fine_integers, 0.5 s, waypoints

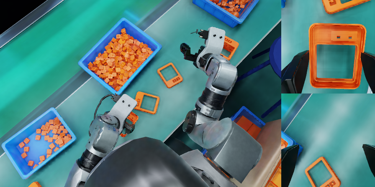R 230 -372 119, 64 -35 -69, -71 -61 -34, 81. L 222 -56 50, 2 -36 -93, -98 -19 5, 63. Camera 92 -10 776, 21 -20 -96, -68 -74 0
22979,-37211,11931,25279,-13763,12415,8082,22155,-5603,5045,22042,-17991,3656,6324

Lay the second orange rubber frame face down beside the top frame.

16754,-47437,8101,21105,-16844,6402,8136,22278,-5224,1406,22460,-18518,3594,5192
